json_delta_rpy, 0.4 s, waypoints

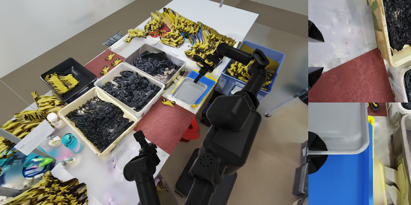R 353 -426 138, 24 29 -93, 0 -95 -30, 5. L 345 262 172, 37 -31 -87, -42 -89 14, 44. Camera 116 506 1132, 33 -46 -82, -82 -58 0

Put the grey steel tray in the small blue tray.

{"right": {"position": {"x": -0.7, "y": -131.0, "z": 2.2}, "rotation": {"roll": -3.9, "pitch": 0.0, "yaw": 0.0}, "grip": 0.00}, "left": {"position": {"x": 0.1, "y": 0.1, "z": -0.1}, "rotation": {"roll": 0.1, "pitch": 0.0, "yaw": 0.0}, "grip": 0.47}}
